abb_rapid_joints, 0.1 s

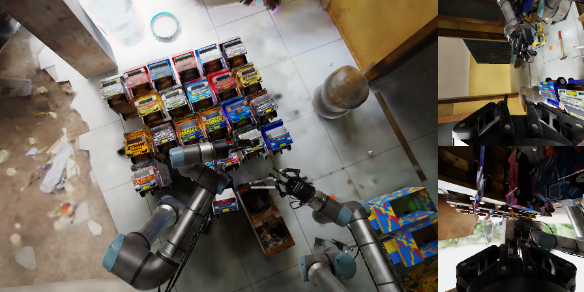R joints 112 -99 125 -194 -43 -11, 322 101 484, 33 93 -14, -94 33 -3, 22. L joints 75 -111 121 -176 -137 -78, 404 210 559, 45 -88 -17, -5 16 -99, 37. Camera 199 297 1447, 18 5 -98, 25 -97 0
T_ROB_R: MoveAbsJ [112.0,-99.1,125.5,-194.4,-42.5,-10.6], vmax, fine, tool0;
T_ROB_R: g_MoveTo 22.5;
T_ROB_L: MoveAbsJ [74.9,-110.7,120.8,-176.1,-137.2,-78.3], vmax, fine, tool0;
T_ROB_L: g_MoveTo 36.8;

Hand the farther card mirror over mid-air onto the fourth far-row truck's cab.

T_ROB_R: MoveAbsJ [106.8,-86.6,114.4,-215.3,-30.6,6.7], vmax, fine, tool0;
T_ROB_R: g_MoveTo 0.1;
T_ROB_L: MoveAbsJ [73.1,-104.6,120.1,-187.1,-143.6,-81.1], vmax, fine, tool0;
T_ROB_L: g_MoveTo 35.9;
